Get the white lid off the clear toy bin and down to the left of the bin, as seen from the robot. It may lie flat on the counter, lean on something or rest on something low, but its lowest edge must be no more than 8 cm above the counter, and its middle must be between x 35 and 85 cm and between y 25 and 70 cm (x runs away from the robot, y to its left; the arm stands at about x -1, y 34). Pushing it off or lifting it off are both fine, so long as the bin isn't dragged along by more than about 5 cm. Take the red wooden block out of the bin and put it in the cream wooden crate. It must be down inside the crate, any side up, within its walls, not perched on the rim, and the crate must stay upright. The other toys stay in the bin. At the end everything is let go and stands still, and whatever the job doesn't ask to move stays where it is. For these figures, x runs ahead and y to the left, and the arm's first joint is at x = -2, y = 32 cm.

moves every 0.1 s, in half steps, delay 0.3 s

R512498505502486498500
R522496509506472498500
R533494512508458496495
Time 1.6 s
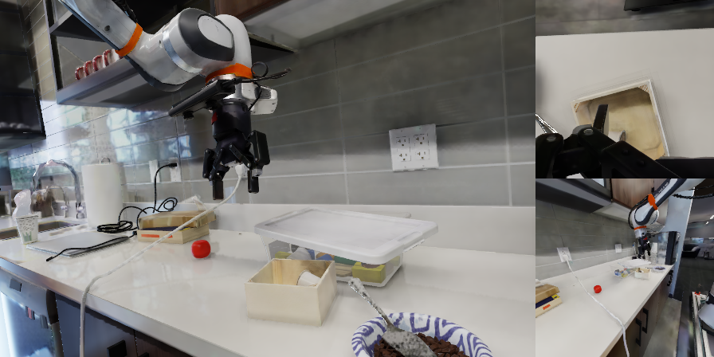C503 R487512392497596473423515562088e410409327

R541492512510452495495
R543490510510448493492
R541490510510448493500
R540490508510448493495
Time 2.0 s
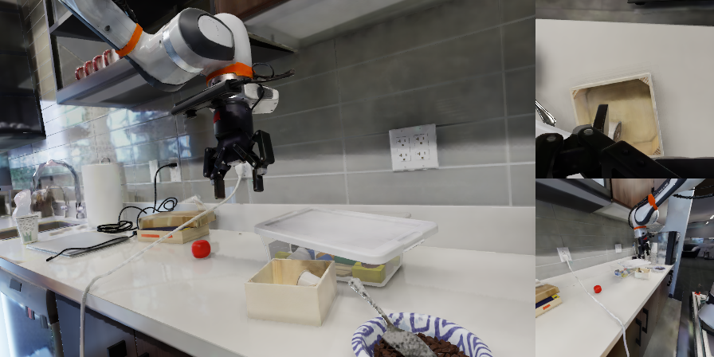C503 R489512393500597475416514552086e410409327

R536488508512446493500
R536488508512446493495
R536486508512446493500
R534486508510446493495
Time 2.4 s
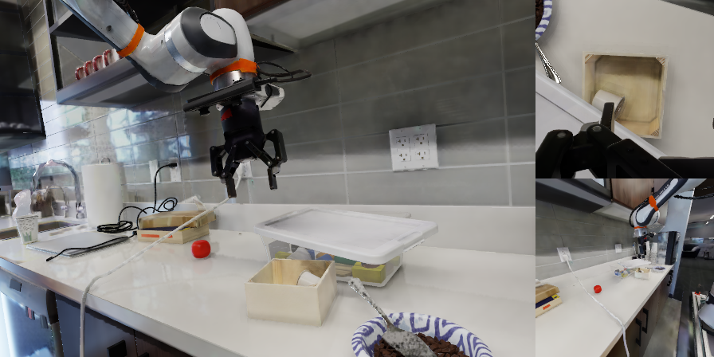C503 R496511396508598481406514532079e411409326

R533486510510446493500
R533486510512446493500
R533486512512448493500
R531486512512448495495
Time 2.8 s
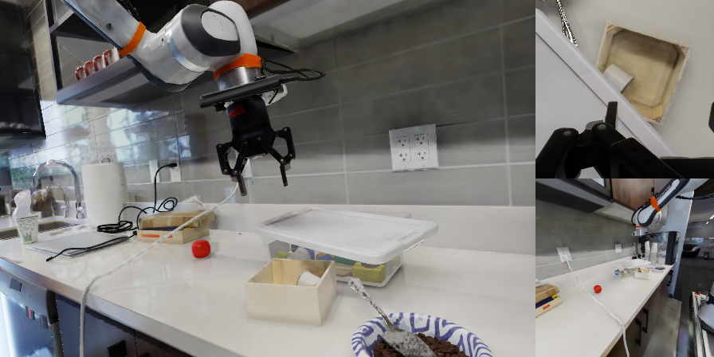C503 R501510398514598489401514508074e411409325

R527486514514448495495
R527488518514448497493
R527488518516448497500
R517490515512462497500
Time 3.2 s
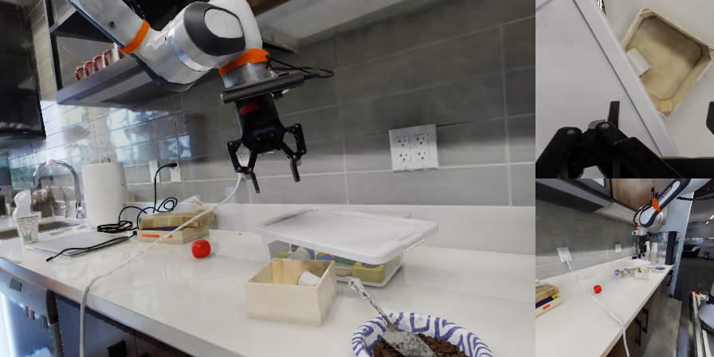C503 R508509399518598497403518484069e411409324

R517490515512464497500
R515492515510466497500
R515492517510466497500
R511494513508476498500
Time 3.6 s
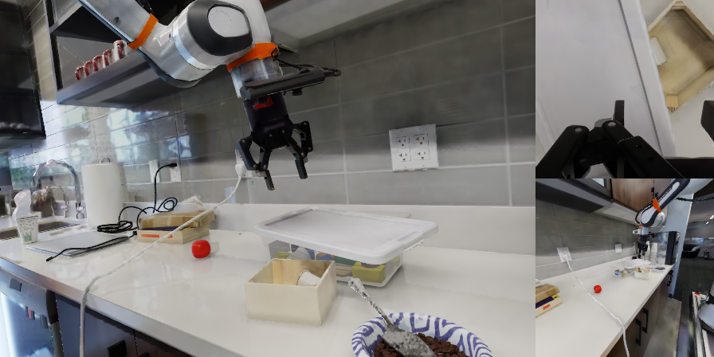C503 R512507400519598506409520464065e412409323

R513496513508478498495
R515496515508476498495
R519494517510474497500
R523494517510474497500
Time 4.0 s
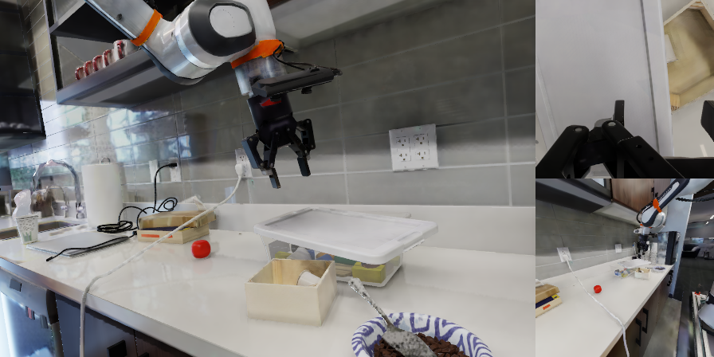C503 R514506401519598511415522452064e412409322

R519494515508480496500
R515496515506488498500
R511496515504492498500
R509496515504496498500
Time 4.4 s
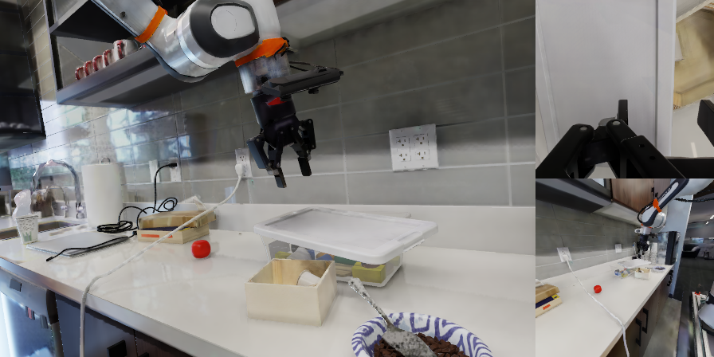C503 R515506402518597516421524444059e413409322

R509494515
R511494513
R510494509
R508496506
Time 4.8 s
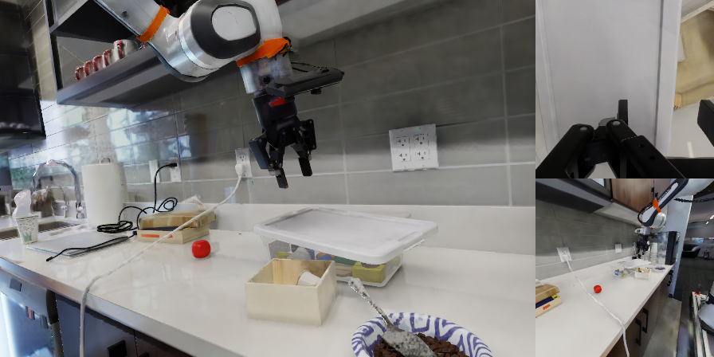C503 R516506402518597517423525442060e413409322

R504498504
hold
hold
hold
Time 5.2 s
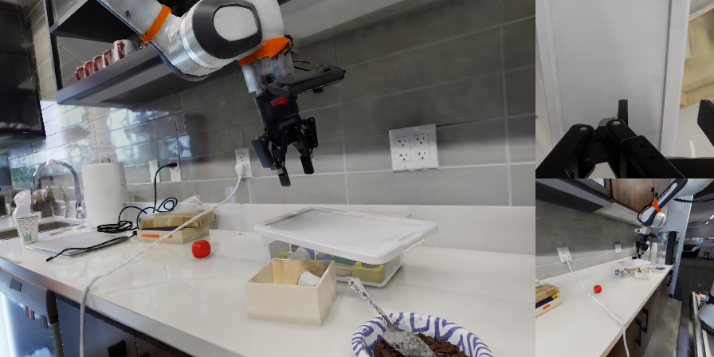C503 R517506403518596519423526441060e414409323

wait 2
R498530494
R496560492
R494562492
R491580487
R487586487
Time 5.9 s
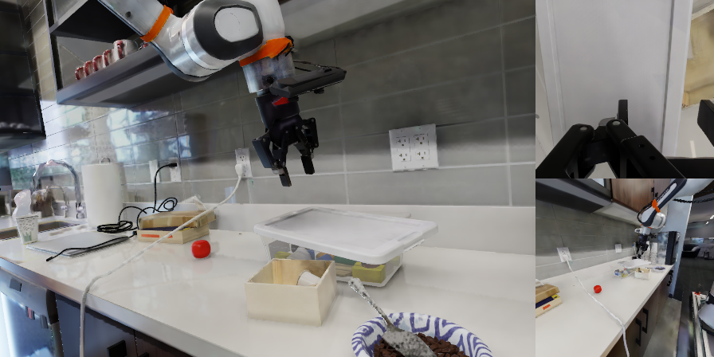C503 R517507404519596519423527441060e414409323

R487566489
R486570491
R488572493500498500500
R490572495
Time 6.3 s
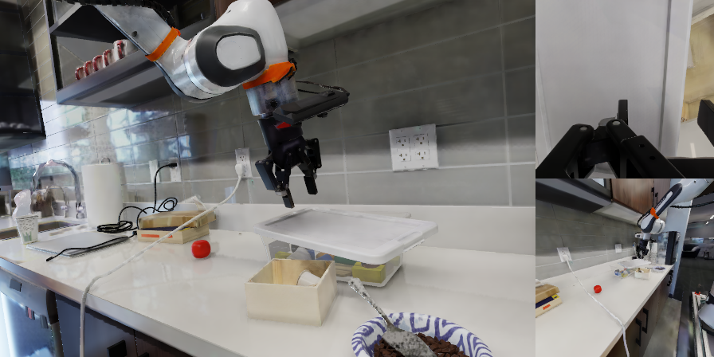C503 R517517403519596519423526442060e417410327

R490570495
R492556496
R492544496
R490530495
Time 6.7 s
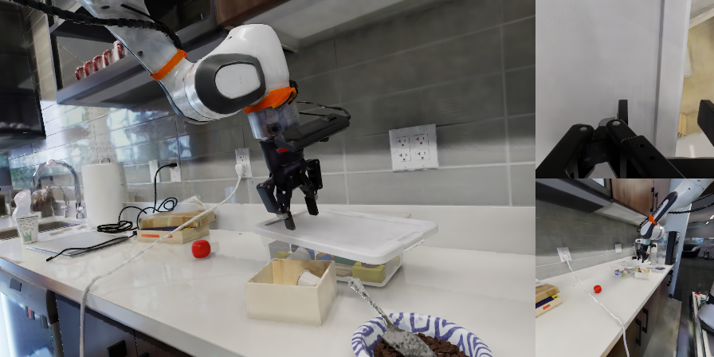C503 R517527402518596519423526441060e420410331

R490520495
R488512495502498500460
R488508497502498500460
R488504495502498500460
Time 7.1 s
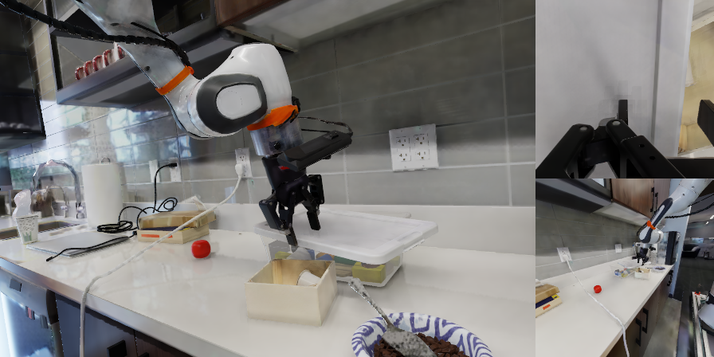C503 R517533402518597518423526441060e422411334

R488504495500498500460
R488504495500500500464
R488504495500500500474
R488504495500500500479
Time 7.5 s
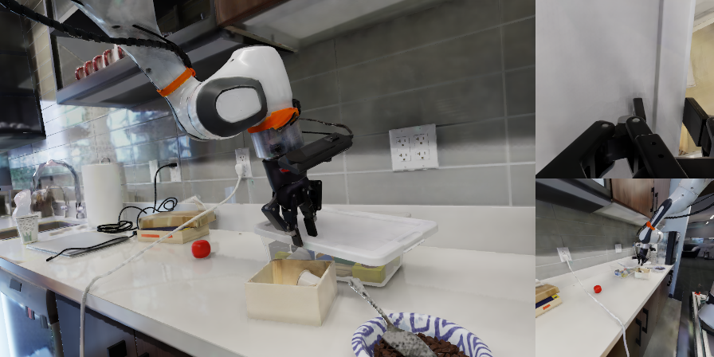C503 R517534402518596519424526441031e423412335

R488504495500500502479
R488504495500500502479
R488502495
R490502497
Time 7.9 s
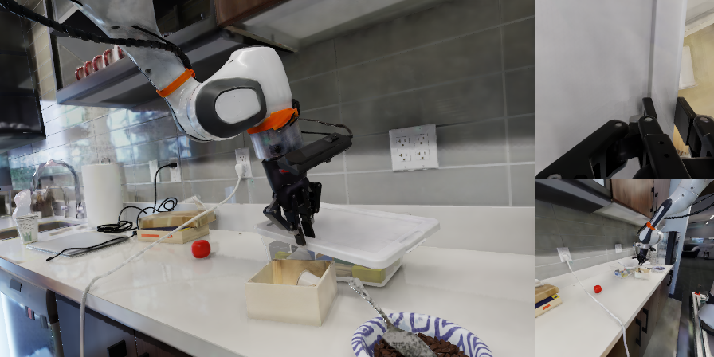C503 R517534402519596519424527441021e423411335

R492502498
R494502500
R496484500
R498464502
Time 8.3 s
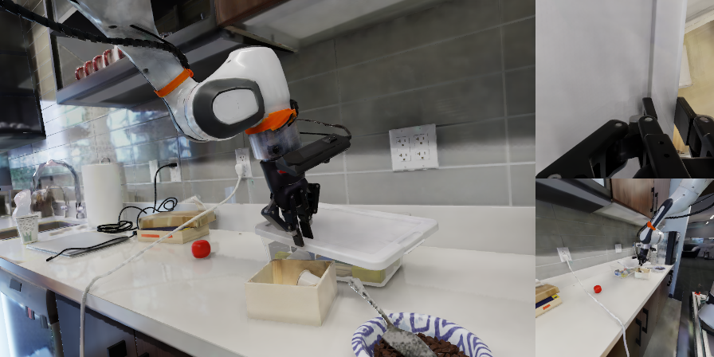C503 R516535402519596519424527441021e422411334

R492432508
R487398513
R491404514
R499424510
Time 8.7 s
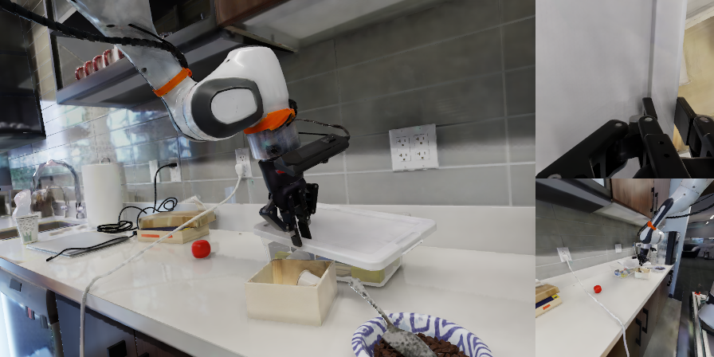C503 R515534401518596519424526440021e421411333

R508452504
R512474501
R514484501
R514484501
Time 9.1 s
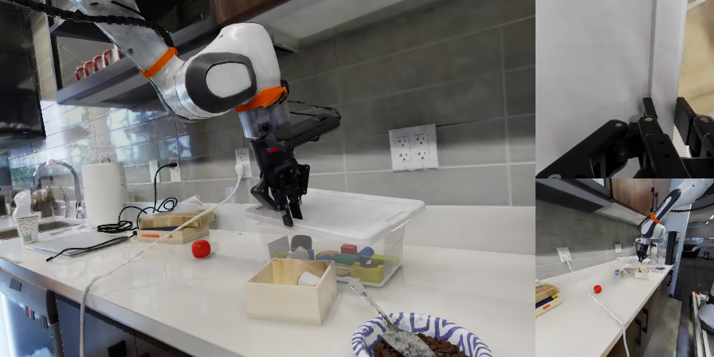C503 R512524403517596521425526440021e417410327

R514484501
R514486503
R510490501
R508496498
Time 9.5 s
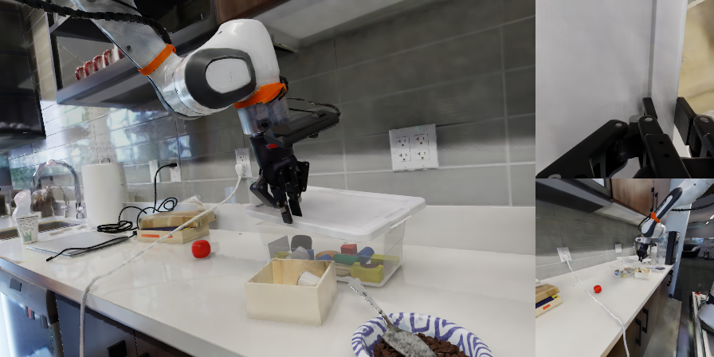C503 R512523403518596520424526440021e417410327

R504500498
hold
hold
hold
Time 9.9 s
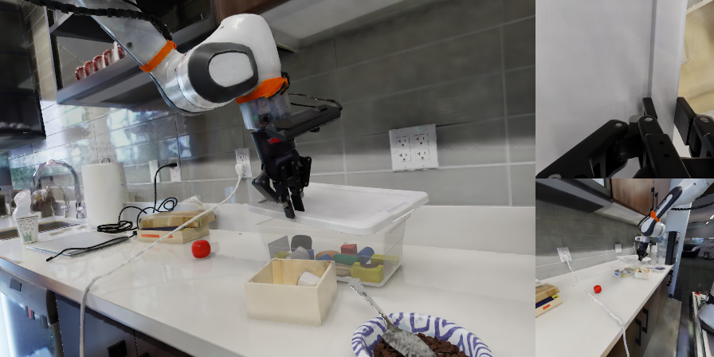C503 R514521403518596519424526441021e417410327

hold
hold
hold
hold
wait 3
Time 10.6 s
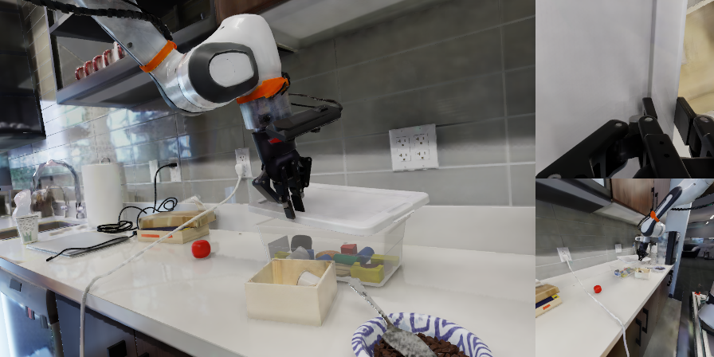C503 R514522403518597519424526441021e417410327

hold
R472500504498496500490
R441500509496494500490
R413500511496492502490
R420498505498494502490
R410494501500492504490
R402492498500492504490
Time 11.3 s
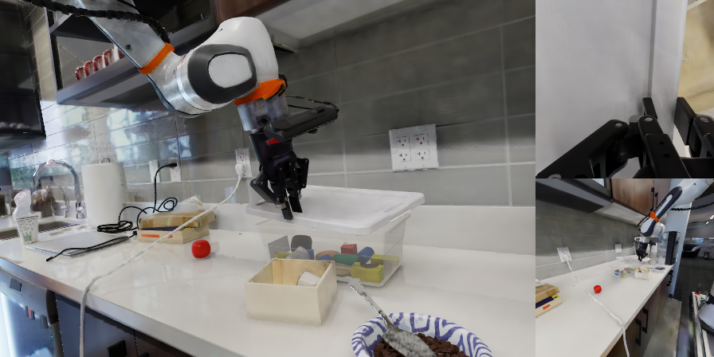C503 R511522405518597517425525439021e416409327

R388492500498492504490
R406494499500494502490
R402494498498492502490
R400496498498492504490
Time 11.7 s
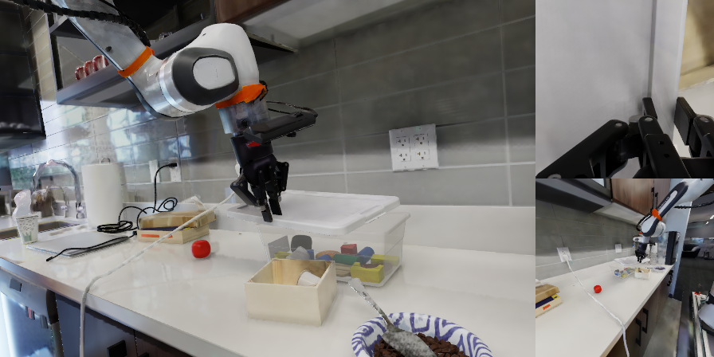C503 R501523407516597516427523435021e413409324

R390496500498492504490
R410496499500494502490
R408496499500492502490
R404496497498492502490
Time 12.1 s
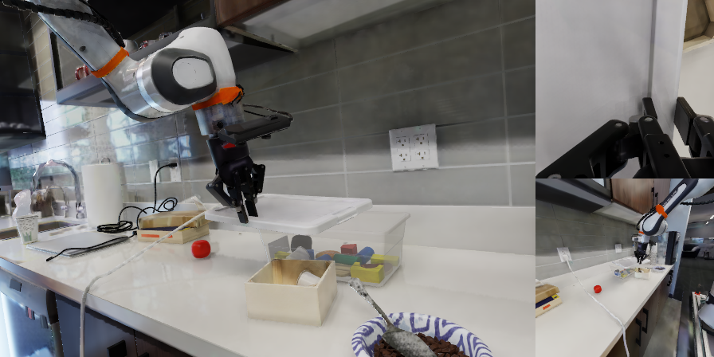C503 R489522408514598514430520432021e408409320

R392496498498492504490
R412496497498494502490
R410496497498494502490
R406496497498492502490
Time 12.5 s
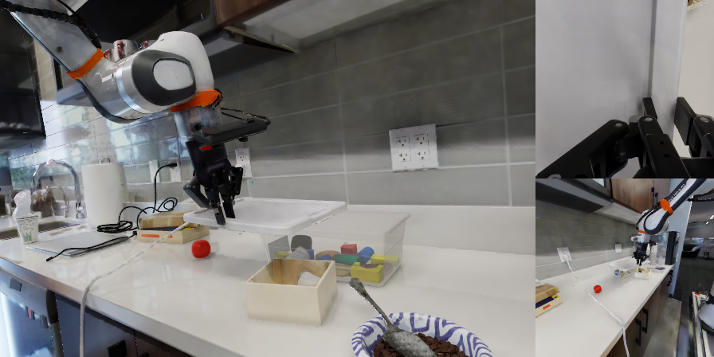C503 R477523410513598513432518429021e405409316

R396498498498490504490
R414498497498492502490
R410498497500494504490
R406498497500494504490
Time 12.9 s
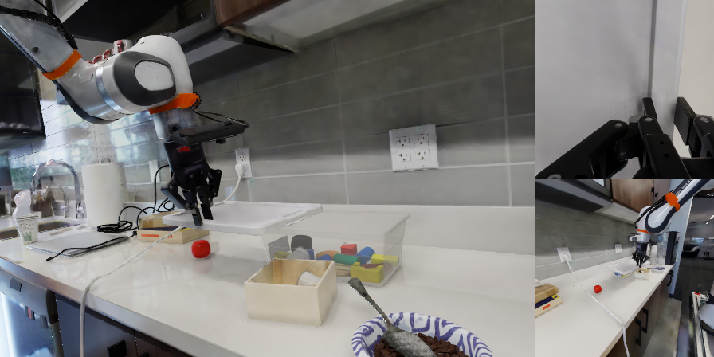C503 R466522412512599511435516425021e402409313

R394498500500494504490
R412498497500496504490
R408504499
R406510497502500506490
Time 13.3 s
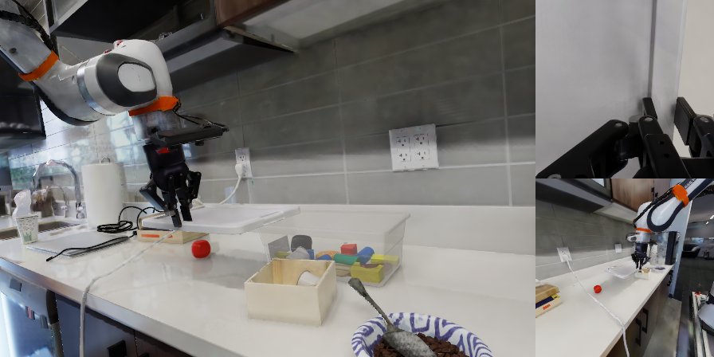C503 R455522413511599509439514422021e399410310

R408514497504500506490
R420540495504500506490
R438562494504502504490
R456562495506502504490
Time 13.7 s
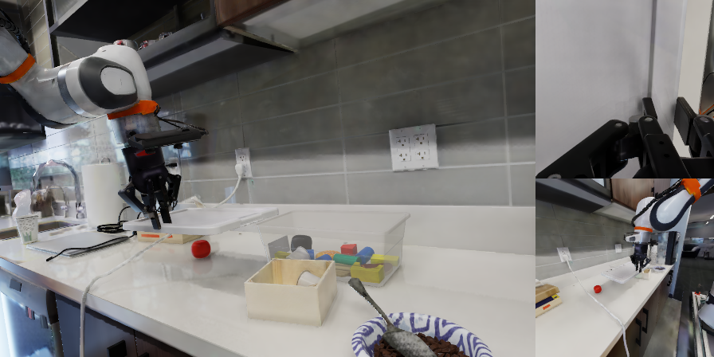C503 R445523414511599508440513421021e398410308

R470578498506502504490
R478588501506502504490
R484588503504502504490
R486594503
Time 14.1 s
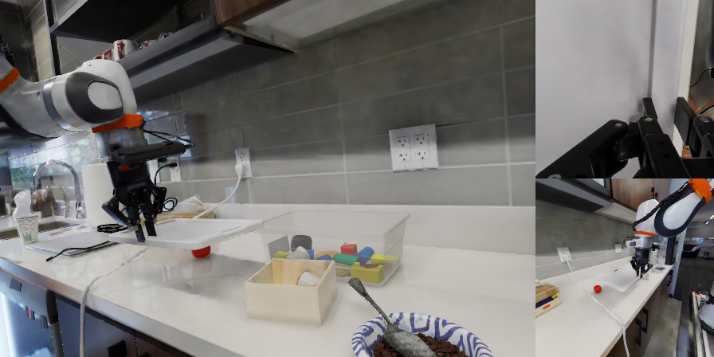C503 R436530414511599507441512420021e398410309

R490590503
R494584504
R496572502
R498560500
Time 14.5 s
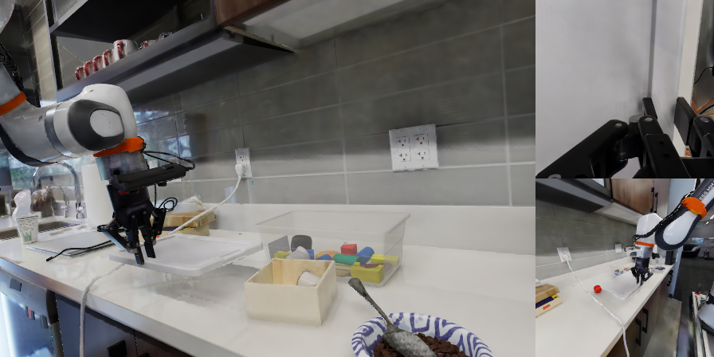C503 R434541414509599507440512421021e401409317

R498548500
R498540498
R498532498
R498524498
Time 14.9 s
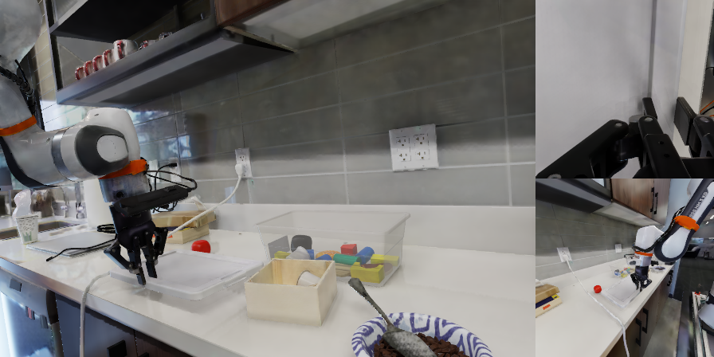C503 R434551414509599507440511421021e405409327

R498520498
R498520498
R500518498
R498518498
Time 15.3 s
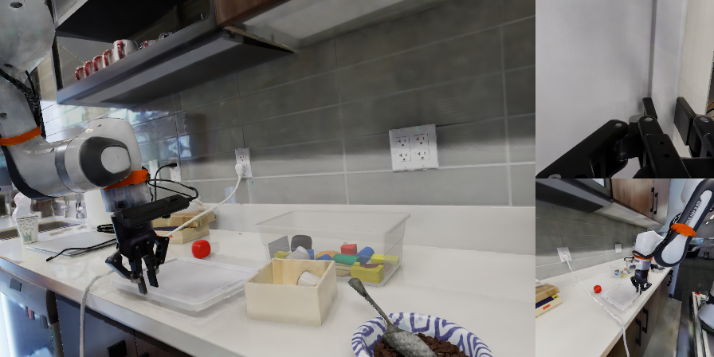C503 R434556414509599507440511421021e407409332

R498516498
R498512498506502500519
R498508496504500500519
R498506494504500500519
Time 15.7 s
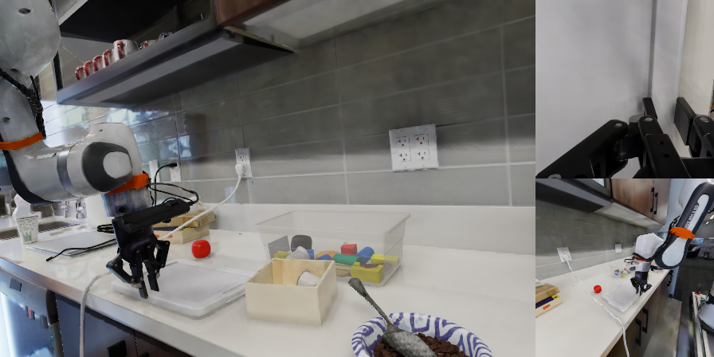C503 R434558414509599507440511421021e408409335

R498506494504500500512
R498504494
R498504494
R498504494
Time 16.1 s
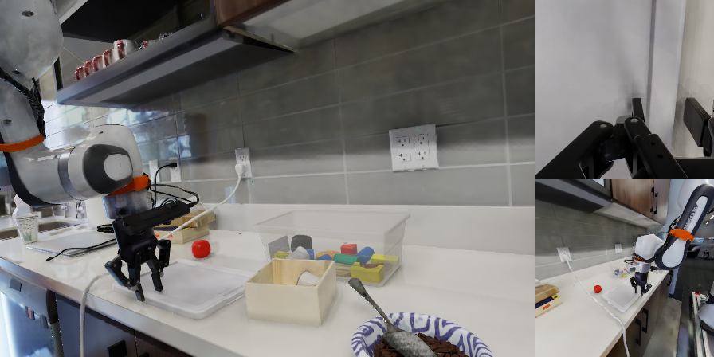C503 R434559415509599508440511421039e409410336

R498502496
hold
hold
hold
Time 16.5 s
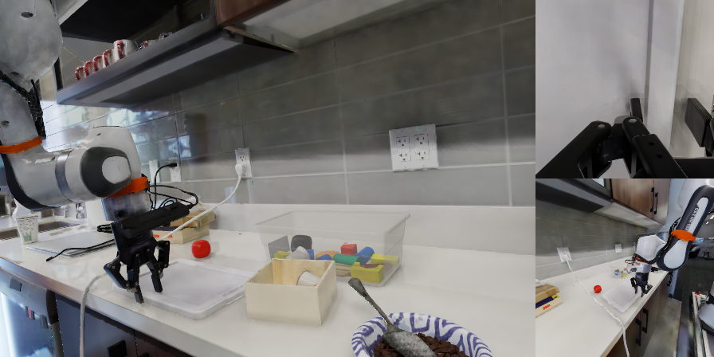C503 R434559414509599509440512421040e409410336

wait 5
R506458500500502500500
R512418503500504500500
R540398508500516502500
R563390516500526502500
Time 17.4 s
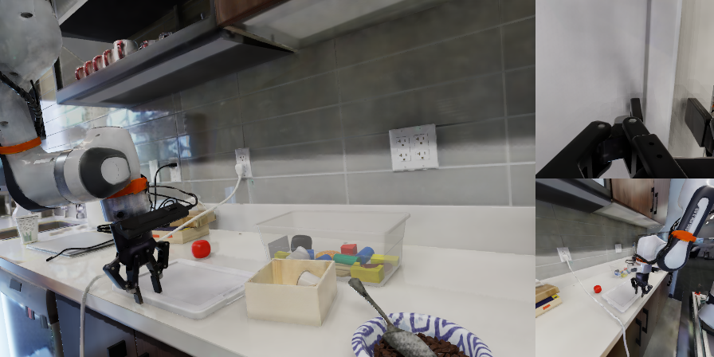C503 R434559414509599509440513421040e408409335

R575406520500532504500
R581428519498534506500
R575448518498534508500
R573458520496536508500
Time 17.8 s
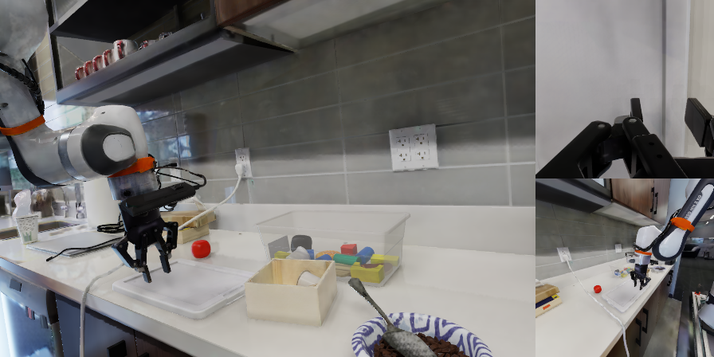C503 R440548416510599510433514427040e405409327

R573460524496538508500
R569464526496536508500
R572466530495536510500
R574468530495538510500
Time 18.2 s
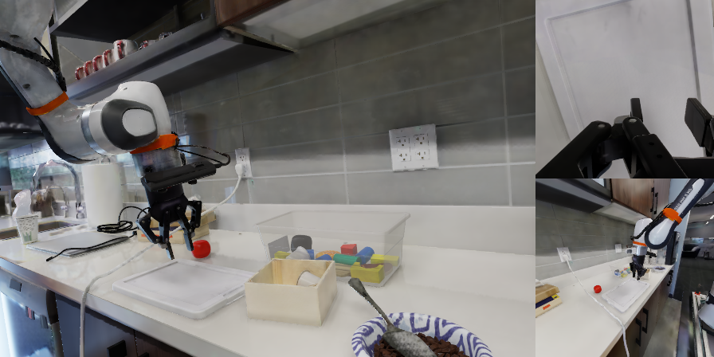C503 R453538418511599510422515439040e405408324

R572472530495536510500
R574474532495538510500
R578476535495538510500
R572480532495536510500
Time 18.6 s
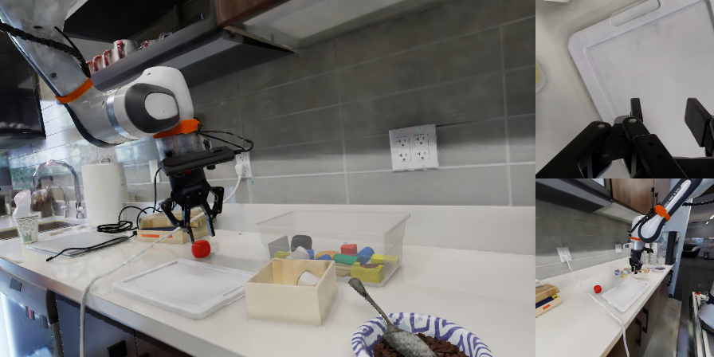C503 R465532421511599509412514454040e408409326

R576484534497538510500
R578488535497538512500
R572492534497536512500
R576496536495536512505
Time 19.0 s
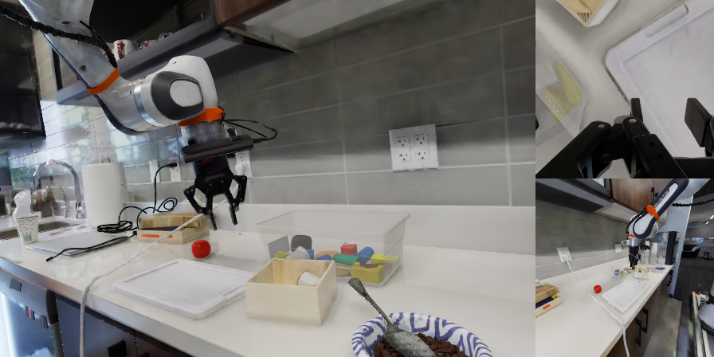C503 R477528424511599508406513470040e412409331

R580500539495538512505
R572502536495536510505
R578506539497536510500
R580510539497538512500
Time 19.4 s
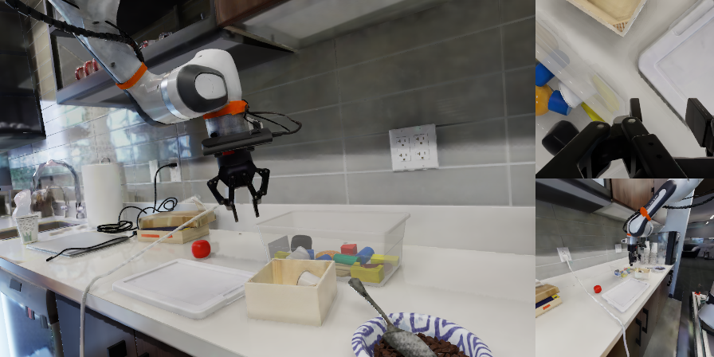C503 R490525427510599508401511487044e417411336

R574510536497536512500
R578512539497536512508
R582516541497538510508
R574516540497536510506
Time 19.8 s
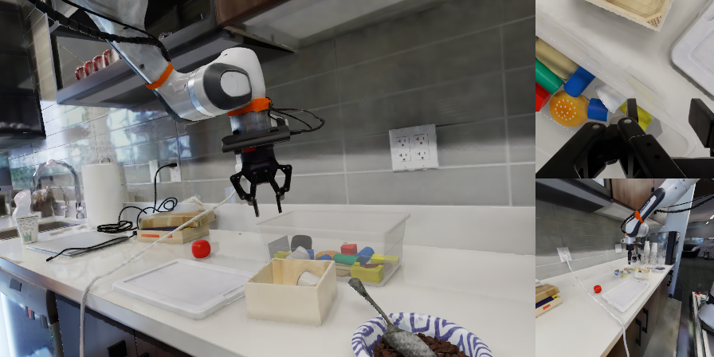C503 R502525430509599507400509504046e423413343

R578518543497536512500
R582518543497538512500
R576518540497534512500
R580518543497536510508
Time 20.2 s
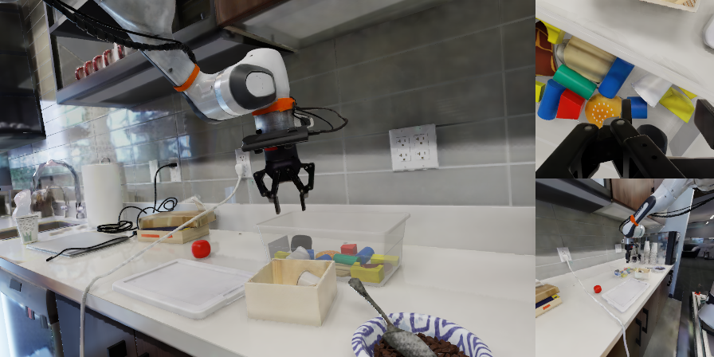C503 R514526433509599506403507522055e430418350

R578520543499536510508
R574518542499534510507
R550516537499524510500
R542514534497520510500
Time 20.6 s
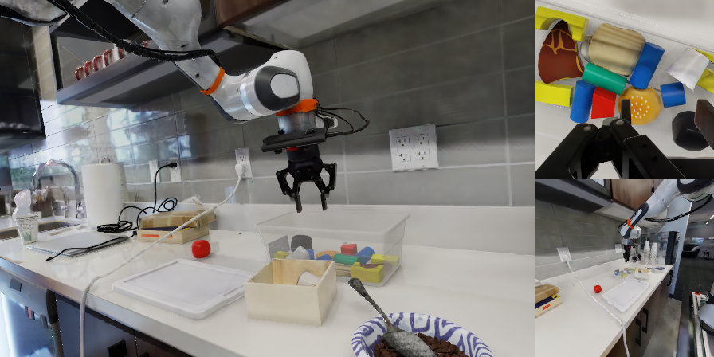C503 R527527436507600505408505538059e437423356

R534512532497520510500
R530510530497518510500
R526512528500516508500
R521512525500514508500
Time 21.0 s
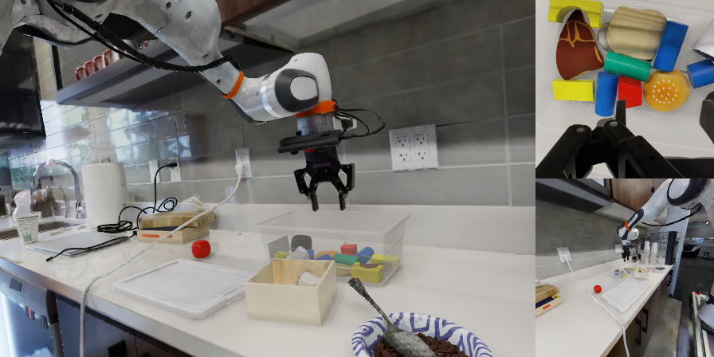C503 R536528439507600505413503549062e443429361

R515512523498512508500
R511510523498512508500
R511510523498510508500
R511510521500510508500
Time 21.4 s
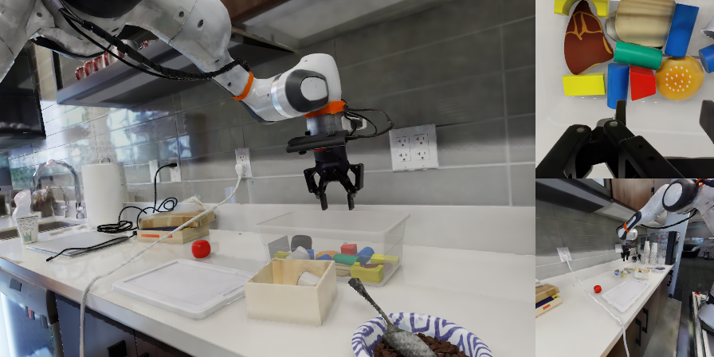C503 R541529440506600505417503555062e446433364

R507510518500508508500
R499510516500506508500
R493510516498504508500
R489508515498504508500
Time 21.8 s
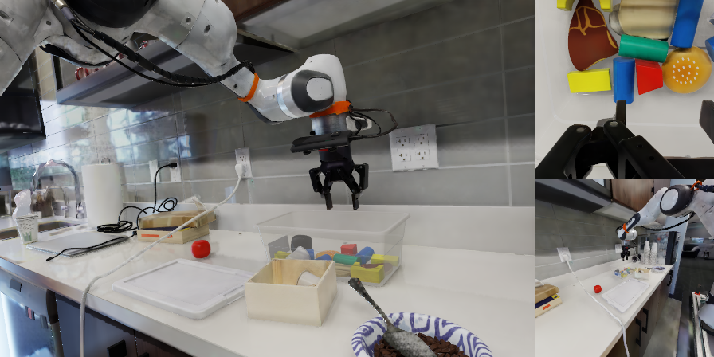C503 R544529441506600505419502559062e448436365

R487508515498504508500
R487508513498504508500
R489506513500502506500
R493506512
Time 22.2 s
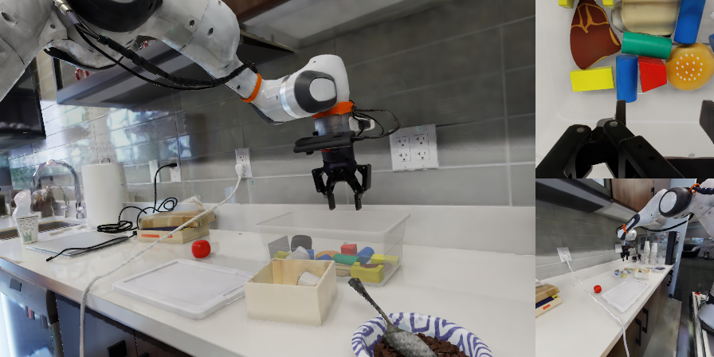C503 R545529442506600505420502560062e449437366

R496504508
R498500504
hold
hold
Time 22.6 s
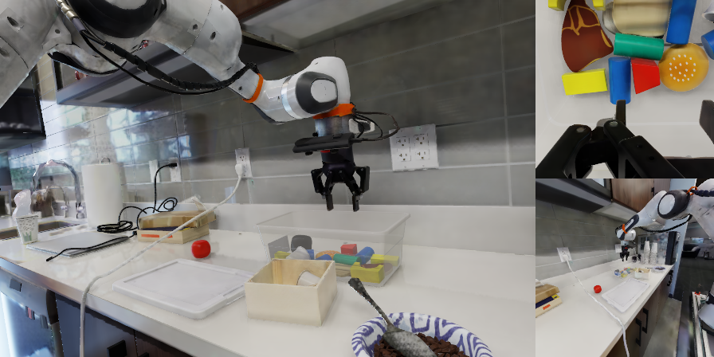C503 R544530443503600504421500561062e450439367

hold
hold
hold
hold
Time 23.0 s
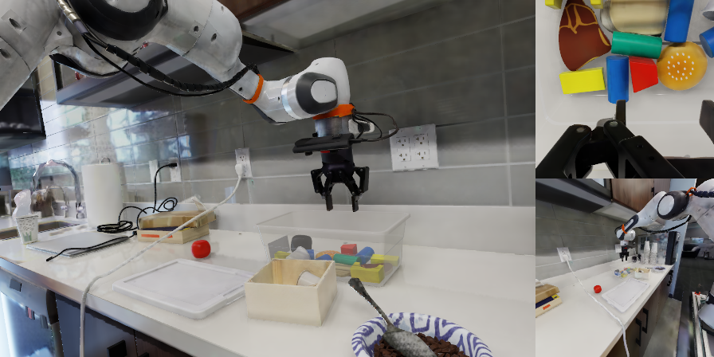C503 R544530444503600504421500561062e450440367

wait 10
R502530500500490500500
R506558500500478500500
R510574503500474500500
R516592507502474498500
R519604511502478498500
R517586513502482496500
R515576515504488496500
R515564515504490496500
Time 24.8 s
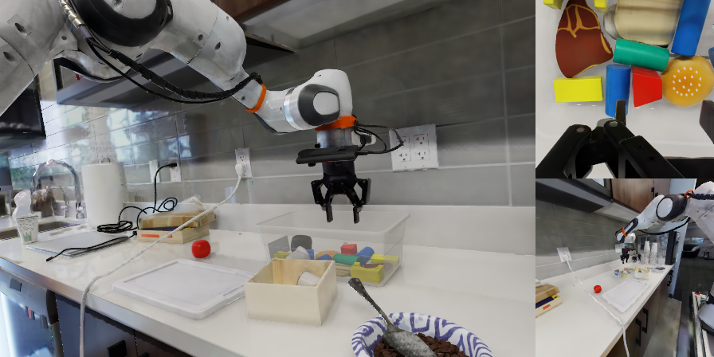C503 R544539442501600503416499554062e452442368

R513550513504492496500
R513544513504494496500
R511534511504494496500
R511528513504494496500
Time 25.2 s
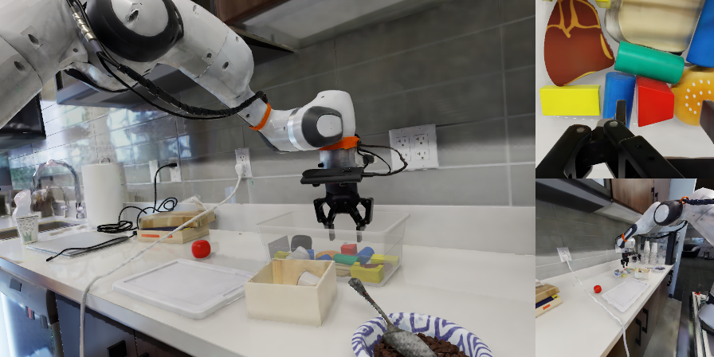C503 R544549442501600502414500551062e454446370

R511522511504494496460
R509516511504494496460
R509514511504494498460
R509514511504494498460
